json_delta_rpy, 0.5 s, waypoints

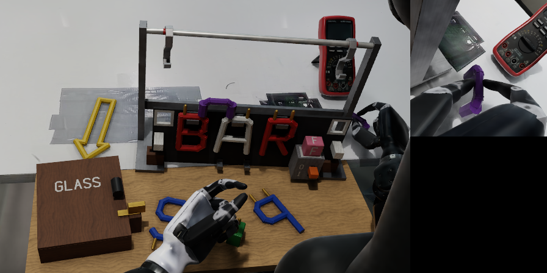R 599 -290 49, 83 36 -43, 55 -65 53, 10, tips -6 94 167, -6 131 175, -16 96 119, -34 97 119, -51 98 109. L 316 27 175, -2 -77 64, 95 -21 -23, 16, tips -13 98 169, -14 141 176, 1 103 122, 22 107 121, 38 110 118. Camera -115 202 719, 70 -17 -70, -14 -98 10

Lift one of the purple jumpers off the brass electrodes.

{"right": {"position": {"x": -0.6, "y": -3.0, "z": -16.2}, "rotation": {"roll": -1.0, "pitch": 0.5, "yaw": 0.0}, "grip": 0.00, "thumb": {"thumb_x": 0.0, "thumb_y": -0.1, "thumb_z": 0.1}, "index": {"index_x": 0.0, "index_y": 0.1, "index_z": 0.0}}, "left": {"position": {"x": -0.2, "y": -0.2, "z": -0.1}, "rotation": {"roll": 0.0, "pitch": 0.1, "yaw": 0.0}, "grip": 0.22, "thumb": {"thumb_x": 0.0, "thumb_y": 0.3, "thumb_z": -0.1}, "index": {"index_x": 0.0, "index_y": -0.2, "index_z": -0.1}}}
